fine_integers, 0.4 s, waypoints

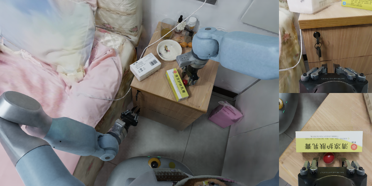R 509 -133 23, 0 0 -100, 94 34 0, 50. L 406 96 -101, 75 -40 -53, -48 -88 -1, 16. Camera 122 79 807, 38 1 -93, 3 -100 0
50861,-13252,2259,18024,25729,8,4952,40563,9559,-10061,24850,-6458,13764,1625

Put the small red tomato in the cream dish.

50848,-13314,2003,18023,25732,-14,4898,40978,10965,-5269,25228,-5198,14313,2496
